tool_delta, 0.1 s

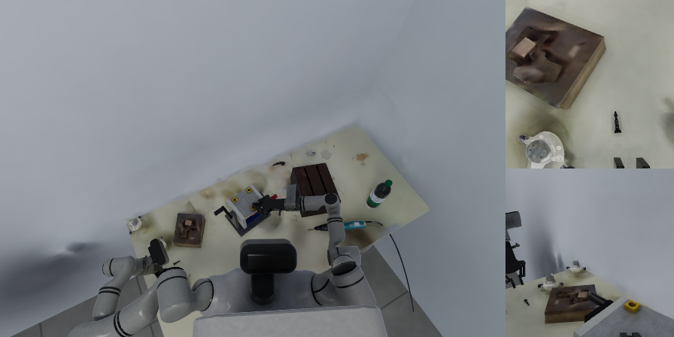R 30 1120 537, -92 36 12, 14 1 99, 8. L -350 1229 306, 16 96 23, 47 13 -88, 20. Camera 1287, 1 84 54, 100 -2 0

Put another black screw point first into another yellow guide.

R501499501500500500513 L506499506497505497501
